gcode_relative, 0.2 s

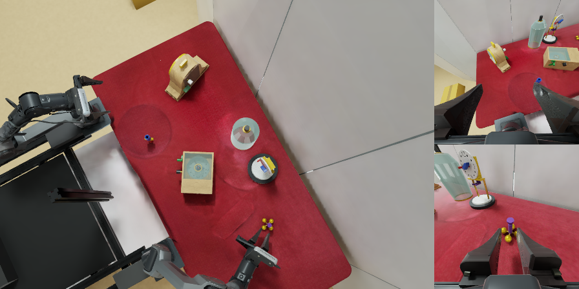R 378 -423 62, 80 46 -39, 50 -87 0, 28. L 100 272 265, 82 -12 -57, -23 -96 -13, 100. Camera 283 -223 1397, 8 14 -99, 88 -48 0

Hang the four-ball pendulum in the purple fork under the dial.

T1 G91 G1 X3.6 Y-1.4 Z-4.4 A0.1 B0.1 C0.3 S28.6
